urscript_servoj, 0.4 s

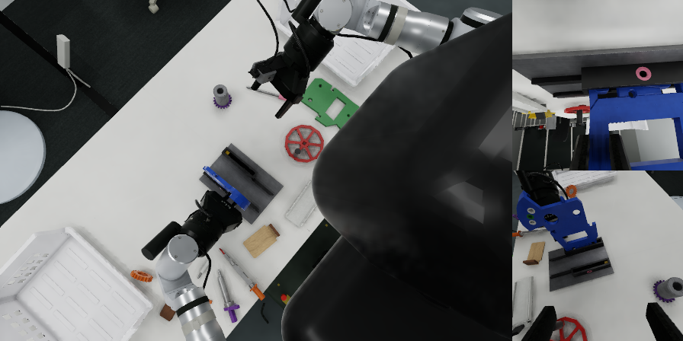R joints -31 -54 15 -93 -97 68 -153, 359 -175 226, 9 74 -67, 97 -20 -9, 91. L joints -19 27 -17 -86 76 61 -1, 275 68 94, 6 -76 -64, 100 2 7, 20. Camera 170 86 932, 13 -14 -98, -75 -66 0
servoj([-0.5434, -0.9385, 0.2605, -1.6175, -1.6888, 1.1860, -2.6785]) # right
rq_move(0) # right
servoj([-0.3391, 0.4736, -0.2986, -1.5075, 1.3269, 1.0697, -0.0096]) # left
rq_move(199) # left

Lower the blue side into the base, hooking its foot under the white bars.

servoj([-0.3466, 0.4635, -0.3005, -1.4728, 1.3310, 1.0612, 0.0184]) # left
rq_move(255) # left
